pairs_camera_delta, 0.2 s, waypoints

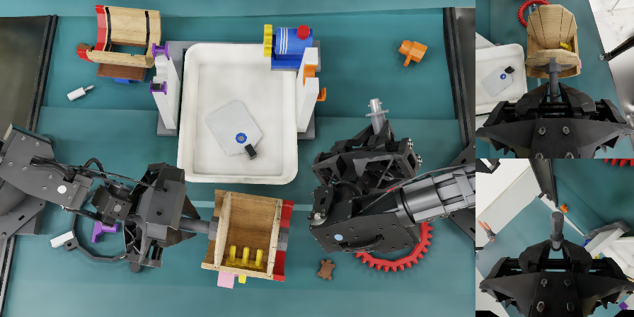R 219 -43 648, 52 -65 55, -65 12 75, 19. L -74 108 679, 67 33 66, -18 94 -29, 22. Camera 785, -1 -30 -95

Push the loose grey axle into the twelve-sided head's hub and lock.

R: position x=-27 y=+31 z=+2 rotation rx=+1.1 ry=+3.6 rz=-16.3 grip=-13 | L: rotation rx=-0.1 ry=+0.0 rz=+0.0 grip=-13
